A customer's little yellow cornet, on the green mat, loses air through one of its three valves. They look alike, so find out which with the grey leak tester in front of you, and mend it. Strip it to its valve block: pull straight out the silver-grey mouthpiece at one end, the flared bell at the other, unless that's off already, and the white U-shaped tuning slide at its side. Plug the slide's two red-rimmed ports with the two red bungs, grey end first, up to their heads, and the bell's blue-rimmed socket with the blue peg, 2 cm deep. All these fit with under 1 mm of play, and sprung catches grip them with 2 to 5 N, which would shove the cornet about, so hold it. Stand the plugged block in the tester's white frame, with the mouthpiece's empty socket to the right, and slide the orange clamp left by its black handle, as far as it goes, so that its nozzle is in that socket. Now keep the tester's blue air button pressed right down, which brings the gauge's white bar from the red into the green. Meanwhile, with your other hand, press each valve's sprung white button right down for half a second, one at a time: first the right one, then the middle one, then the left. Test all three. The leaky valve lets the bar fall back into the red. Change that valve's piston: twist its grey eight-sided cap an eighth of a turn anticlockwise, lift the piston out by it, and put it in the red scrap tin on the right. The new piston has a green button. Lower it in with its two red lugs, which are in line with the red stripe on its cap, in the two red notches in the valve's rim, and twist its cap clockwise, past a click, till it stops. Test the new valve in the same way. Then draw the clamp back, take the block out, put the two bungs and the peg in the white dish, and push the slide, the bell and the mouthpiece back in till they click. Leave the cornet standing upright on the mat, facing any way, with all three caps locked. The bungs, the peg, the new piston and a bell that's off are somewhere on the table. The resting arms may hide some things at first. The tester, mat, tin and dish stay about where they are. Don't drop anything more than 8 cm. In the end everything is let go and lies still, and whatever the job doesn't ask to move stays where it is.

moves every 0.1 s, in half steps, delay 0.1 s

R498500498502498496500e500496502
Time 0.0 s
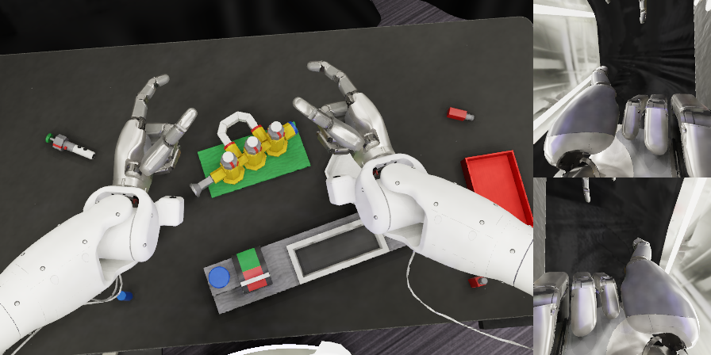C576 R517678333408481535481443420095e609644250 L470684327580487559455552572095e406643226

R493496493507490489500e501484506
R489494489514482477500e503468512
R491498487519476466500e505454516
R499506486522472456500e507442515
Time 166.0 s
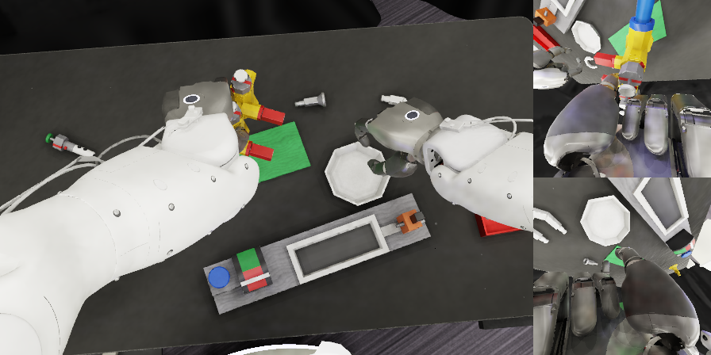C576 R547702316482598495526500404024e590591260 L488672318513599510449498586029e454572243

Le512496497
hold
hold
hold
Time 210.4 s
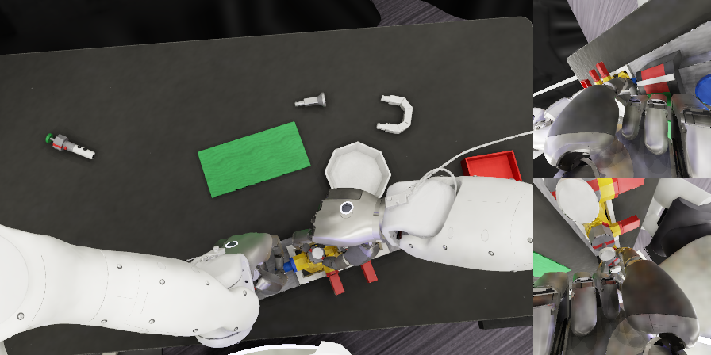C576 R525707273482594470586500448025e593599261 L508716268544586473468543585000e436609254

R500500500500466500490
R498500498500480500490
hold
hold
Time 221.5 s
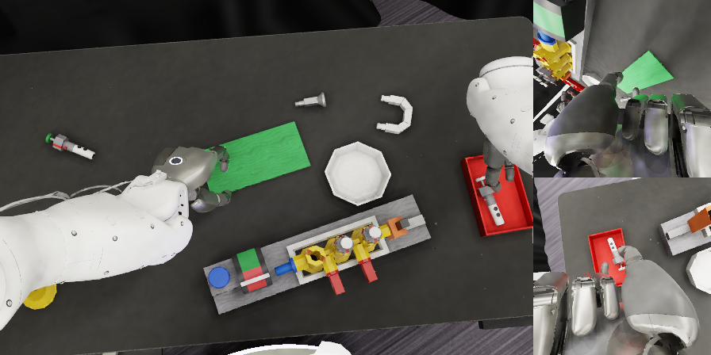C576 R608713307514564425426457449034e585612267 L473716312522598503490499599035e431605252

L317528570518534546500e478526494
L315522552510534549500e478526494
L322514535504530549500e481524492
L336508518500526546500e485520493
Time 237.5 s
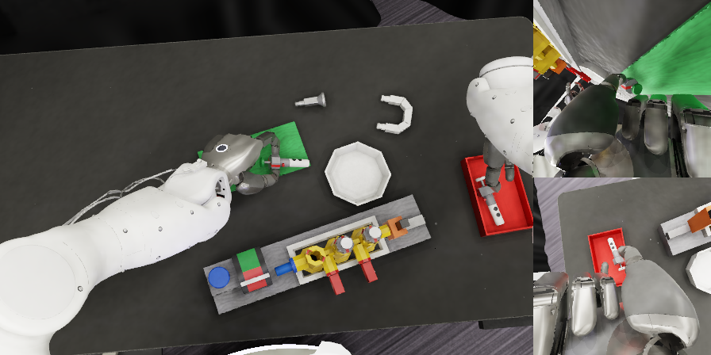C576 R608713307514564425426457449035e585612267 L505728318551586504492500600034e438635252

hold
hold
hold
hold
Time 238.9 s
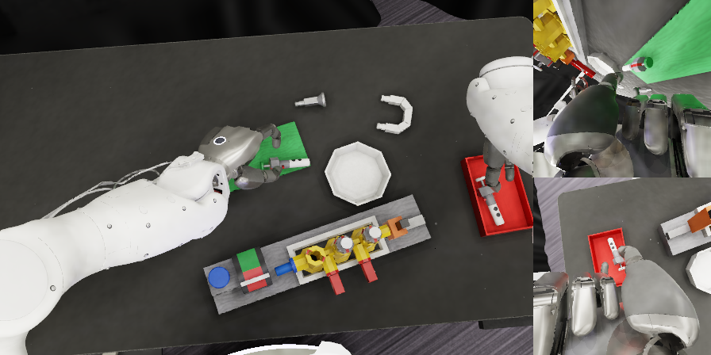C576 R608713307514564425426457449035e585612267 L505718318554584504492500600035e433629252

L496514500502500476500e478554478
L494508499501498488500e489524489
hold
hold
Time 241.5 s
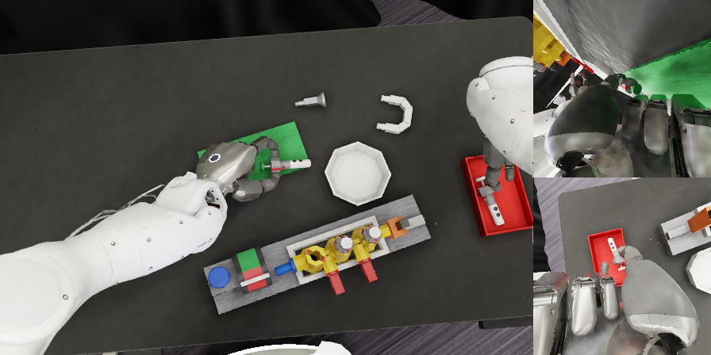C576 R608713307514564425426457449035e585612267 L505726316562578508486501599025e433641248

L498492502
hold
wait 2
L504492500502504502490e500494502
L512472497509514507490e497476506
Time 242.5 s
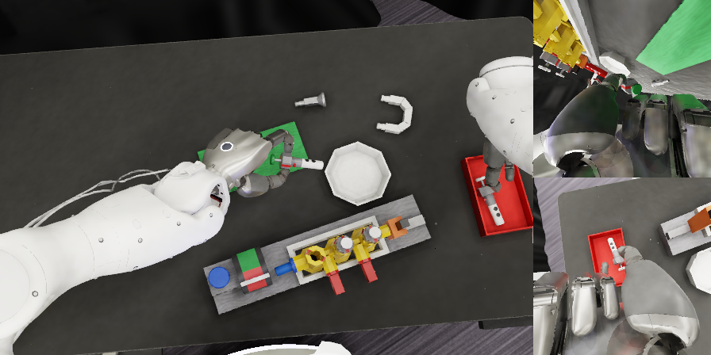C576 R608713307514564425426457449035e585612267 L511707313552585509516480597025e429623251

L520410460540548528490e492408501
L512416457542548528490e495408493
L506422454540544528490e493412487
L502432454536538525490e493420483
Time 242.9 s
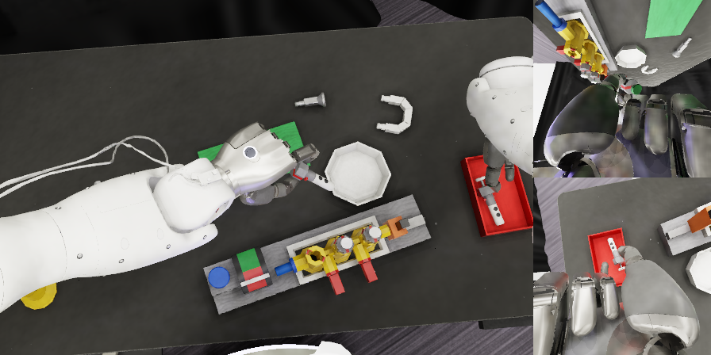C576 R608713307514564425426457449035e585612267 L515688303538591520555461574025e428605250

L498446460530532521490e496434482
L497462470523524514490e497452484
L498478482513514507490e499472490
L499492494504506502490e498490496
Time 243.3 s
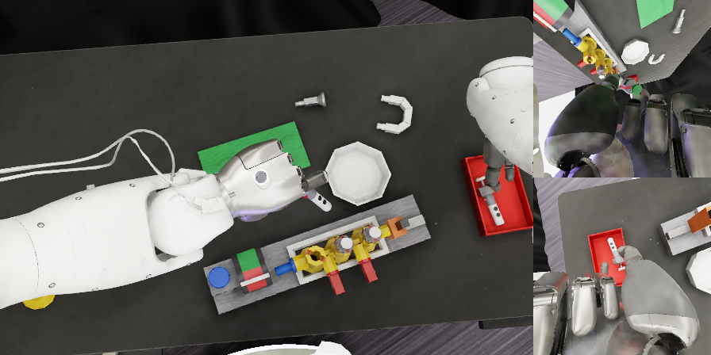C576 R608713307514564425426457449035e585612267 L515679296532590529572457554025e427594247

hold
hold
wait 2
L502502496504502502490e504496500
L509508487509510511490e516490505
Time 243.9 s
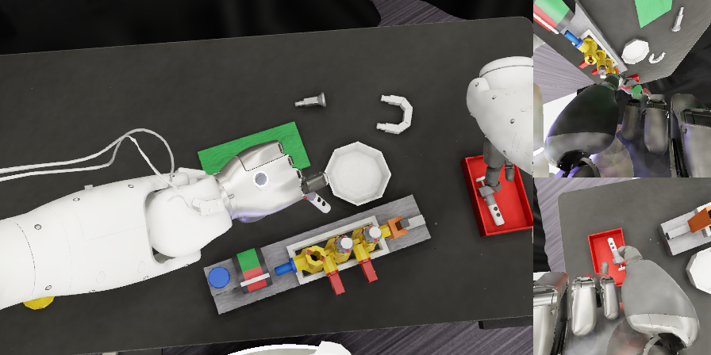C576 R608713307514564425426457449035e585612267 L515679296531590530573457553025e429592247

L518514476518522520490e531482509
L523518468526532526490e547476510
L523522462531540531490e557470509
L522524460537546531490e566468508
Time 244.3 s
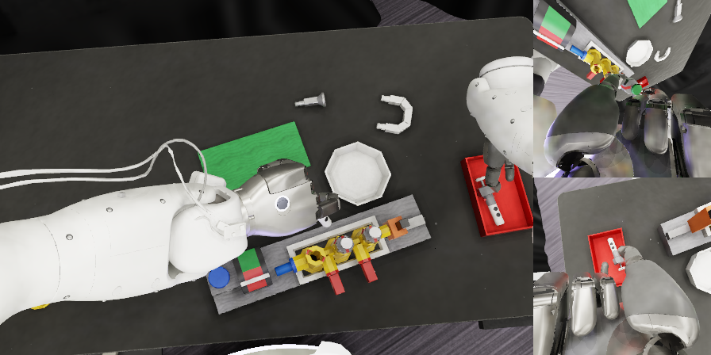C576 R608713307514564425426457449035e585612267 L520683289522589541590465526025e437588249

L520522460541548532490e572466504
L518520459540550530490e572468500
L516518459536550525490e571472496
L509516463532546521490e565476494
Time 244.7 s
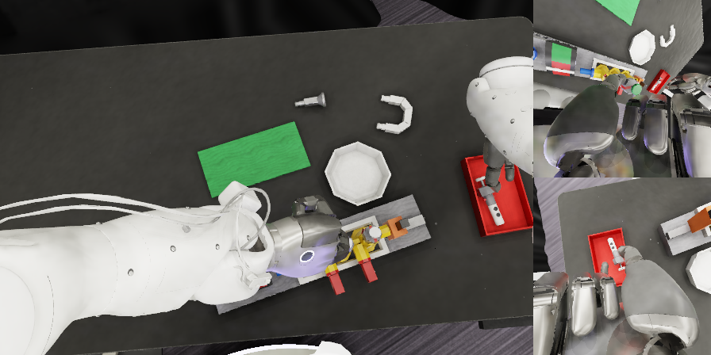C576 R608713307514564425426457449035e585612267 L524687279523578558597485482025e452581249

L505514468526540518490e555480491
L504510474521532514490e541486492
L503506484511518507490e522492496
L501502494504506502490e482506504
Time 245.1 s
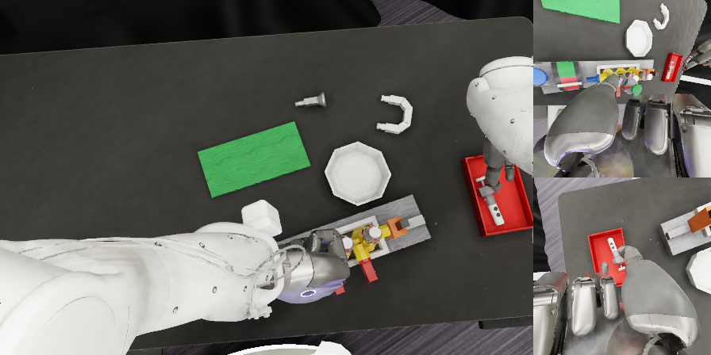C576 R608713307514564425426457449035e585612267 L525689273530572563591499459025e464577247

Le459512512
Le453514514
Le453516514
Le453516514
L498502500500494500490
L496504500498488500490
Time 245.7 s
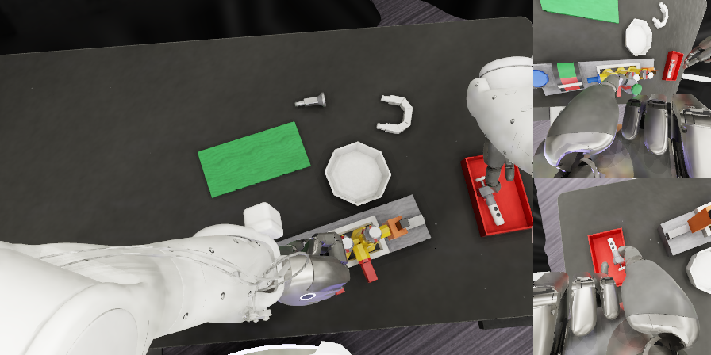C576 R608713307514564425426457449035e585612267 L525690273528571564592499460025e466577246

L494504501498486500490e463512511
L494504501498488500490e448516516
L498504500498494500490
L500506500
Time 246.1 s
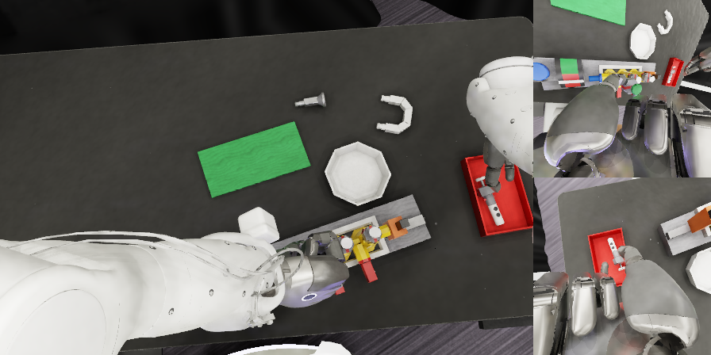C576 R608713307514564425426457449035e585612267 L524690274524572565594499467025e460579248

L500506500e463522513
L500506500e448528516
L500506502
L500506500
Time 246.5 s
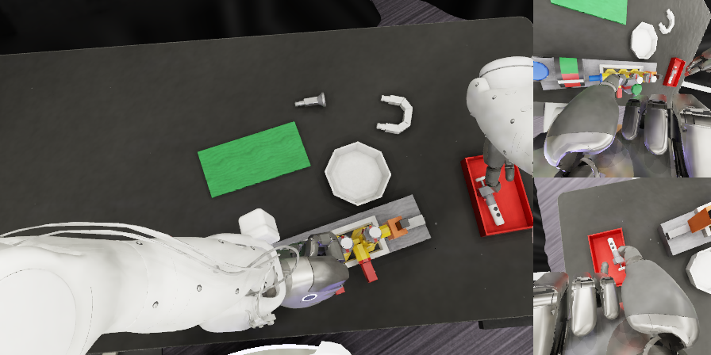C576 R608713307514564425426457449035e585612267 L524692274523572565594499467025e456582250

L500506500
L500508502
L500506500
L500506498
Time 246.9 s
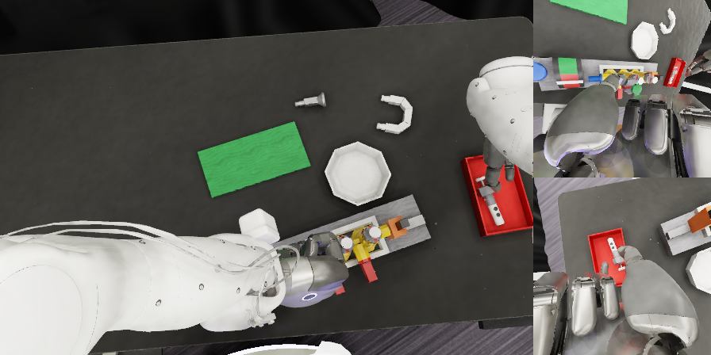C576 R608713307514564425426457449035e585612267 L524693274523572565594499467025e456583250

L500508500
L498506500
L498506500
L500508500
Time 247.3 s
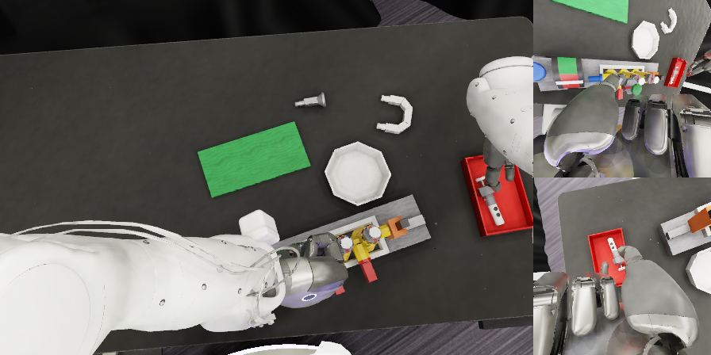C576 R608713307514564425426457449035e585612267 L524694274523572565594499467025e457584251

L500508500
L500508500
L500506500
L500506500
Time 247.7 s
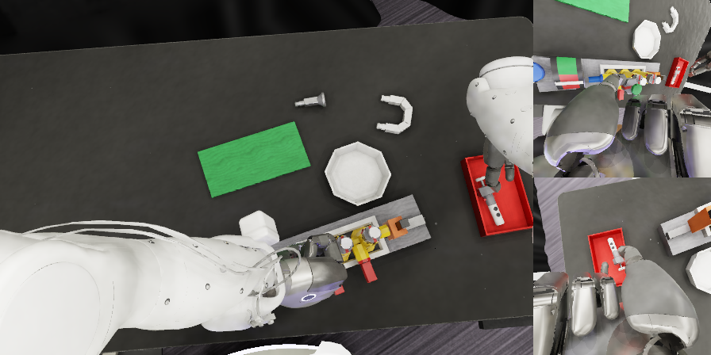C576 R608713307514564425426457449035e585612267 L524696274523572565594499467025e459585251

L500506500
L500508500
L500508500
L500506500
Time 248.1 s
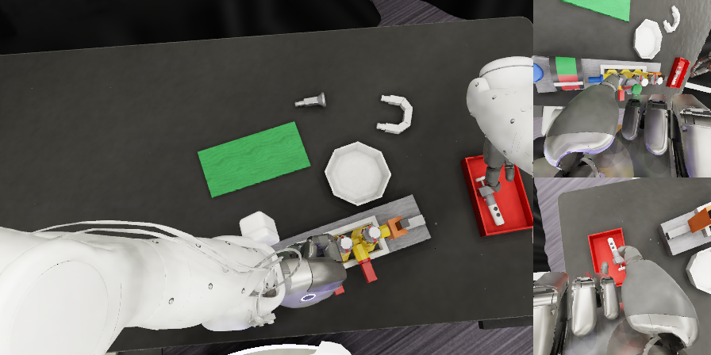C576 R608713307514564425426457449035e585612267 L524697274523572565594499467025e460585252

L500506500
L500506500
L500508500
L500508500
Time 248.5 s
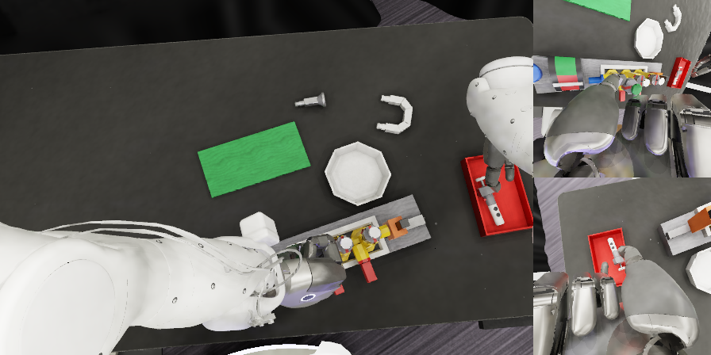C576 R608713307514564425426457449035e585612267 L524699274523572565594499467025e461586252

L500506500
L500506500
L500506500
L500508500
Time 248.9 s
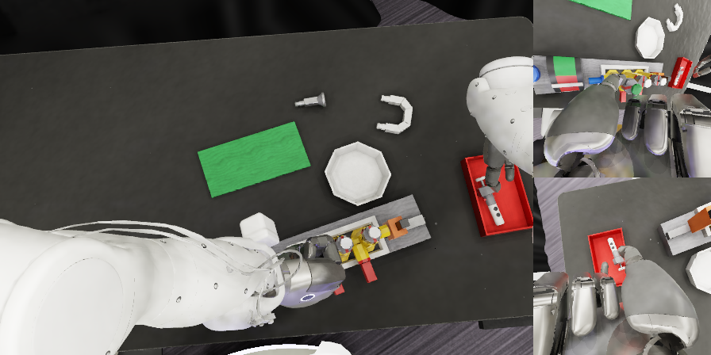C576 R608713307514564425426457449035e585612267 L524700274523572565594499467025e462587252

L500508500
L500506500
L500506500
L500506500
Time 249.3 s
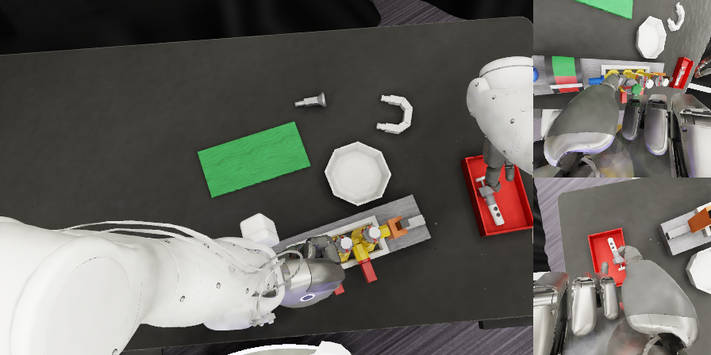C576 R608713307514564425426457449035e585612267 L524701274523572565594499467025e463588253

L500508500
L500508500
L500506500
L500506500
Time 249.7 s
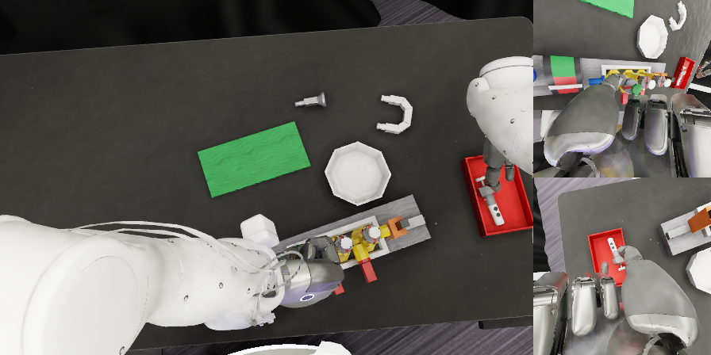C576 R608713307514564425426457449035e585612267 L524703274523572565594499467025e464589253

L500506500
L500506500
L500506500
L500504500
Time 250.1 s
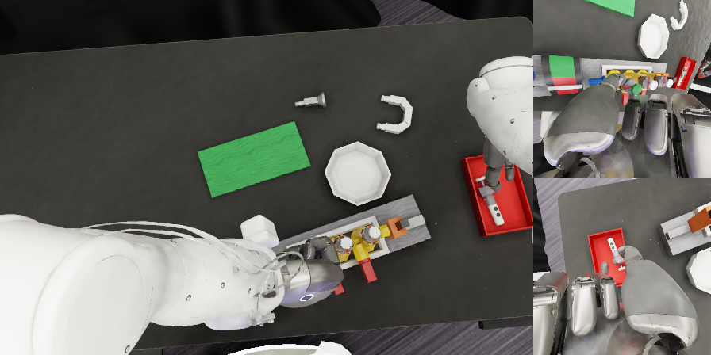C576 R608713307514564425426457449035e585612267 L524704274523572565594499467025e465590253

L500504500
L500506500
L500506500
L500500500
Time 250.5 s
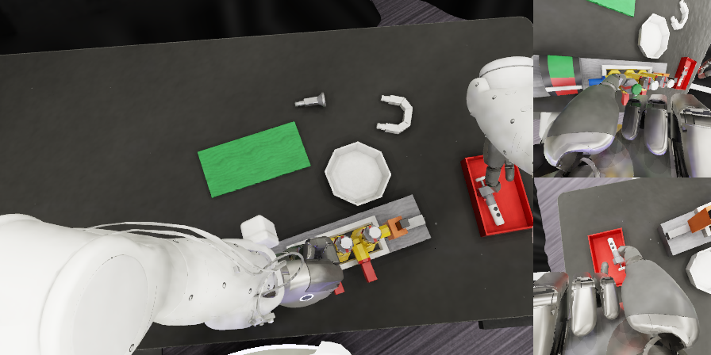C576 R608713307514564425426457449035e585612267 L524705274524572565594498467025e465591253

hold
hold
hold
L500502500500500500519
L500500500500500500519
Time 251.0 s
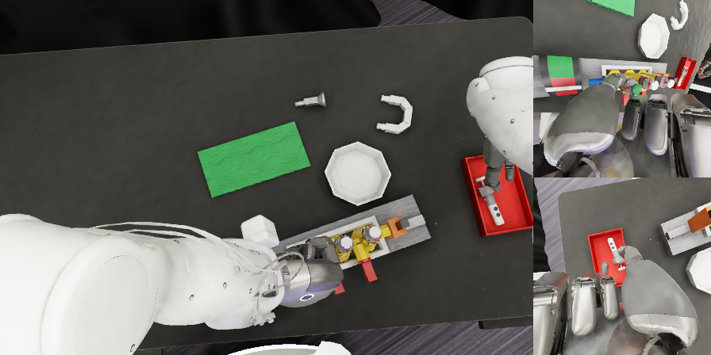C576 R608713307514564425426457449035e585612267 L524705274524572565594499467025e465591253

L500500500500500500513
hold
L500478500
L500458500
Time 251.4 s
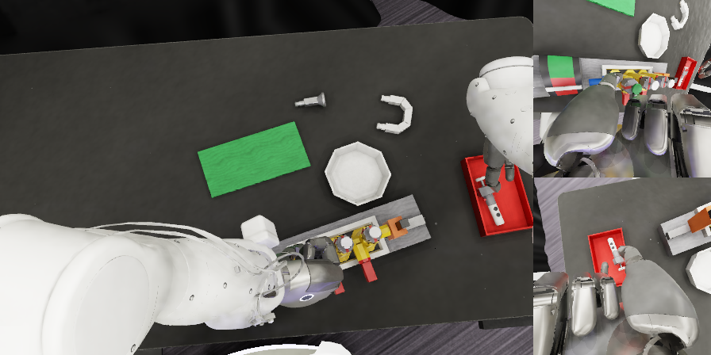C576 R608713307514564425426457449035e585612267 L524703273524572565594499467038e464589253

L500452502e457470490
L500452502e445476491
L500472504
L500492502
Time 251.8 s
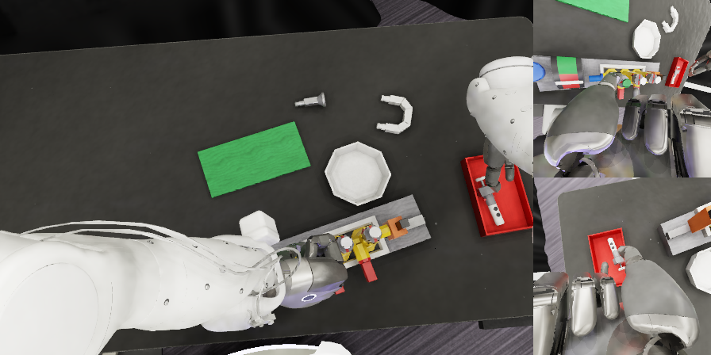C576 R608713307514564425426457449035e585612267 L524695274523572565594499467038e458584251

hold
hold
hold
L500470502500500500461
L500440502500500500461
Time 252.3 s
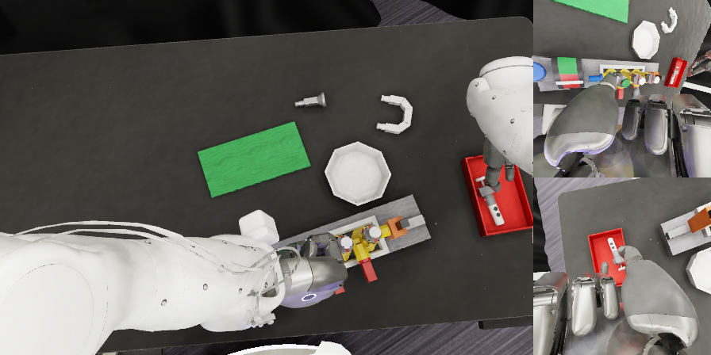C576 R608713307514564425426457449035e585612267 L524692273524572565594499467007e456582250

L500460502500500498494e469480487
L500492500e476504502
L500500500
hold
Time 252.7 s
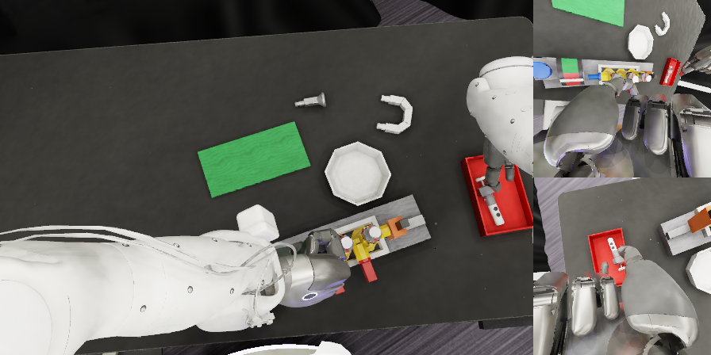C576 R608713307514564425426457449035e585612267 L524687274524572565594498467000e453579248

hold
L500502500500498500500e502500500
L496504500496494500500e500500500
L490506499488486499500e496500500
L484510499484480497500e494502501
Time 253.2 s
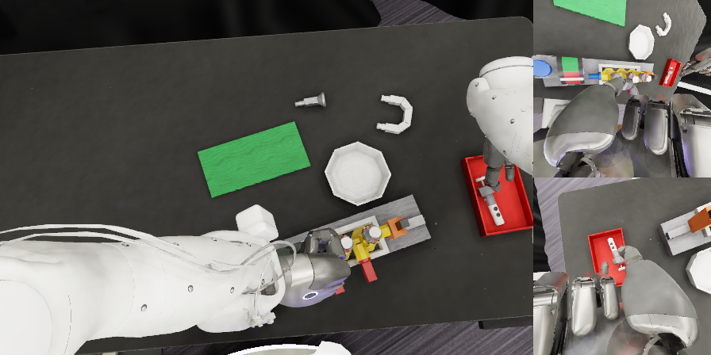C576 R608713307514564425426457449035e585612267 L523687274521575563596496472000e453579248

L480512498480476496500e494504501
L478514500476470496500e492504501
L474516500474466494500e490504501
L474516500473462492500e490504501
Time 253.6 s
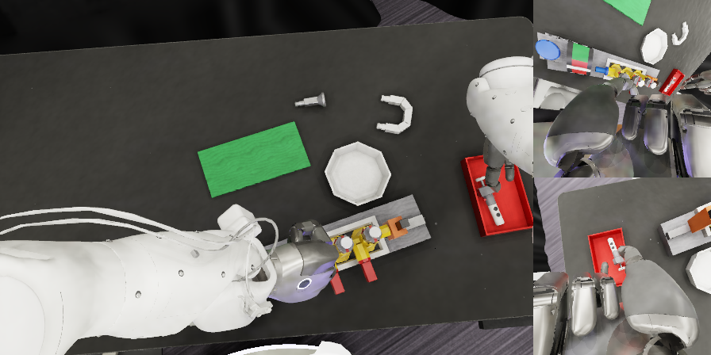C576 R608713307514564425426457449035e585612267 L518690274511584552599490495000e451580248

L474514500471458489500e488506501
L472514502469454489500e486506501
L472514504469450489500e488506501
L471514506471450487500e488506501
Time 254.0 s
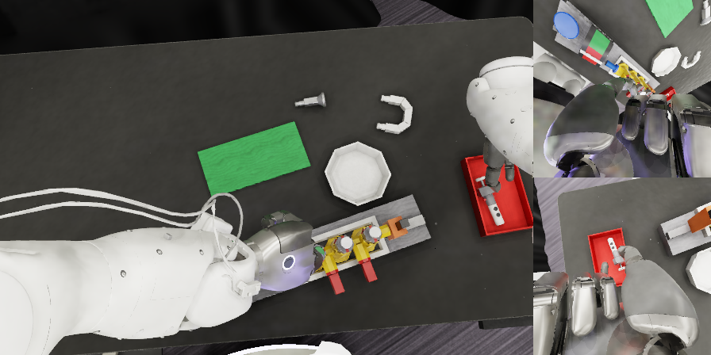C576 R608713307514564425426457449035e585612267 L512693275504594533593485534000e448581248

L469514507473450486500e486506501
L469512509473448486500e486506501
L467512511475446488500e486506501
L465514511477448488500e488506501
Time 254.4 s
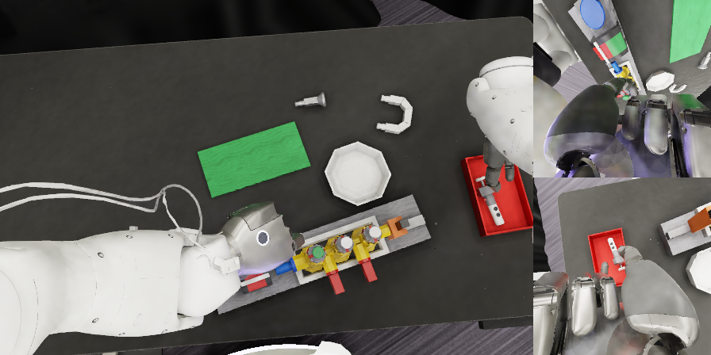C576 R608713307514564425426457449035e585612267 L504696277504599515570486570000e445582249

L465514513479450488500e488506501
L465512513481450488500e488506501
L465512513485454491500e488506501
L465512513487458493500e490506501
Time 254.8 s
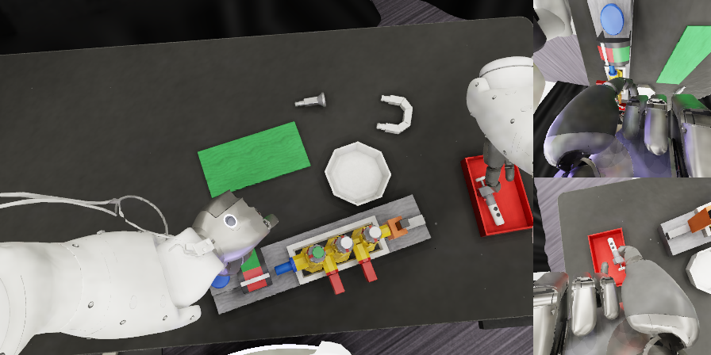C576 R608713307514564425426457449035e585612267 L497699280510599504542492591000e443583249

L467510511489462493500e492504499
L471510508490468495500e494504499
L476508504492474495500e494504499
L482506504494482497500e496502500
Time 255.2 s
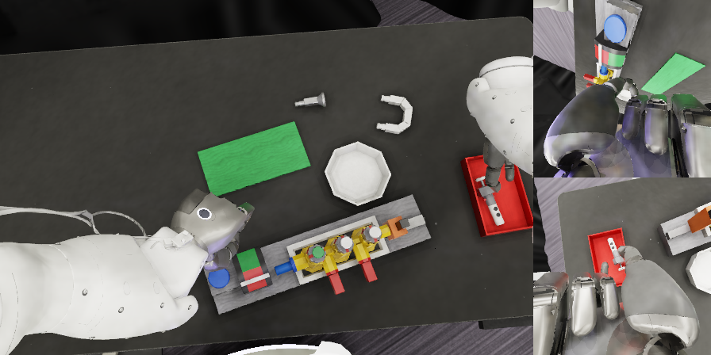C576 R608713307514564425426457449035e585612267 L489701282515599499513499599000e441584249

L488506503496490500500e498502500
L494504499e500502500
hold
hold
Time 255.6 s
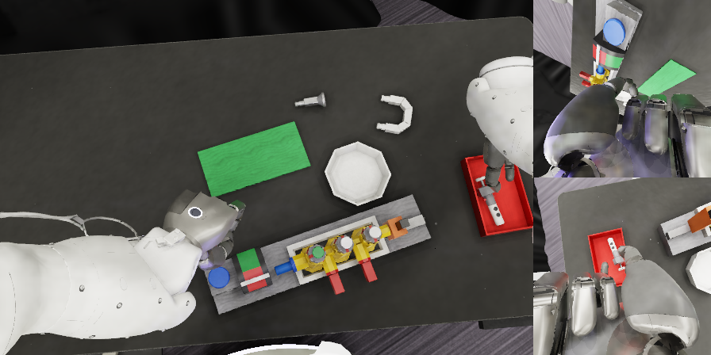C576 R608713307514564425426457449035e584612267 L488702282515599498509500600000e441585249

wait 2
R498500504502498500500e500496500
R491502513506492503500e496492500
R480502526512484505500e492488501
R468502539516474505500e488482501
R455502550519466508500e486480501
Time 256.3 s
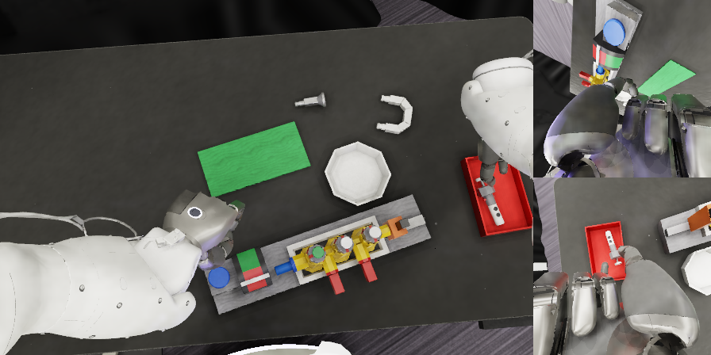C576 R604714313522571433434460437035e583610267 L488702282515599498509500600000e441585249

R439500557523460512500e482474500
R422496559525450516500e478470500
R405490558524442520500e478466498
R385484550522434522500e476466496
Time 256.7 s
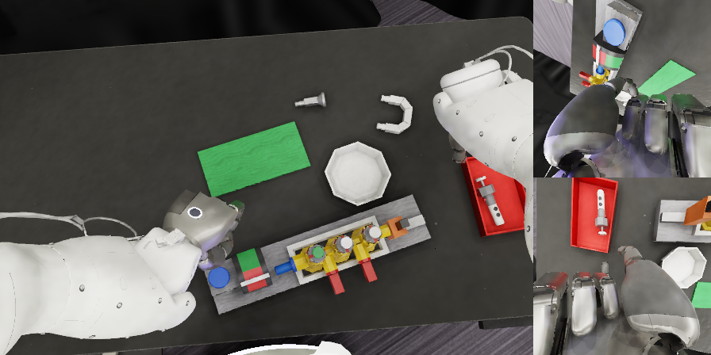C576 R587713326533585458469468411035e579604267 L488702282515599498509500600000e441585249

R370480537520426522500e472464496
R358476518516418523500e472464494
R350472491510412525500e473462492
R353470463504410522500e471462489
